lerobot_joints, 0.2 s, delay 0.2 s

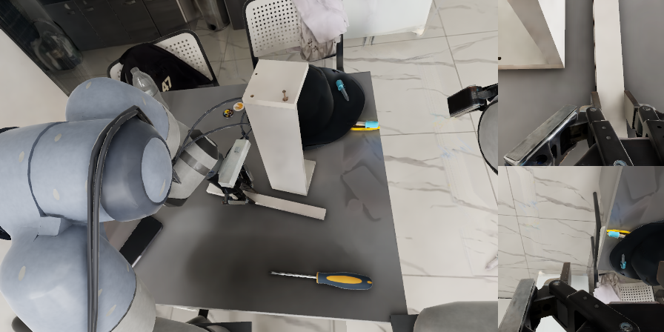R joints -2 -62 -9 -159 -5 125 -6, 346 -323 385, 45 0 -90, 1 100 0, 88. L joints -12 17 9 -141 -49 137 -32, 410 150 20, -18 -47 -86, -94 34 0, 29. Camera -12 -15 868, 52 17 -83, -2 -98 -21
{"right_j1.pos": -2.0, "right_j2.pos": -61.8, "right_j3.pos": -9.0, "right_j4.pos": -159.0, "right_j5.pos": -5.1, "right_j6.pos": 124.5, "right_j7.pos": -5.7, "right_grip.pos": 100, "left_j1.pos": -12.4, "left_j2.pos": 16.6, "left_j3.pos": 8.6, "left_j4.pos": -140.8, "left_j5.pos": -48.7, "left_j6.pos": 136.9, "left_j7.pos": -31.8, "left_grip.pos": 33}

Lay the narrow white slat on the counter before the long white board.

{"right_j1.pos": -2.0, "right_j2.pos": -61.8, "right_j3.pos": -9.0, "right_j4.pos": -159.0, "right_j5.pos": -5.1, "right_j6.pos": 124.5, "right_j7.pos": -5.7, "right_grip.pos": 100, "left_j1.pos": -12.3, "left_j2.pos": 16.8, "left_j3.pos": 8.5, "left_j4.pos": -140.8, "left_j5.pos": -48.9, "left_j6.pos": 137.0, "left_j7.pos": -31.6, "left_grip.pos": 91}
